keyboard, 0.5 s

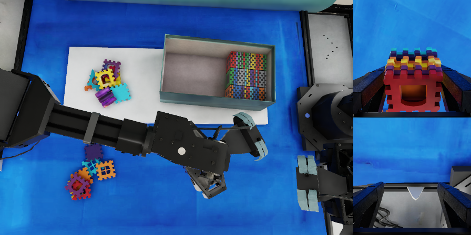R 354 529 -35, 2 100 0, 2 0 100, 58. L 67 553 10, -3 100 1, 45 2 -89, 47. Camera 655, 6 98 20, 100 -6 0

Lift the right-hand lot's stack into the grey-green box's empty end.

R> x1 L> d11 r18 w103 q33 x11
